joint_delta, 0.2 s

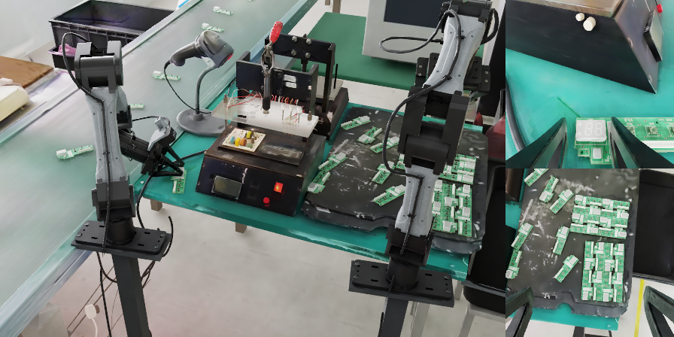R joints -14 76 98 -83 -6 -11, 275 -361 313, 49 -2 -87, -2 -100 1, 98. L joints 22 112 49 -42 59 107, 278 265 21, 19 -85 -49, -97 -23 1, 38. Camera -876 -176 883, 80 17 -58, 21 -98 0

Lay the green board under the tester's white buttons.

L499499495504495498501
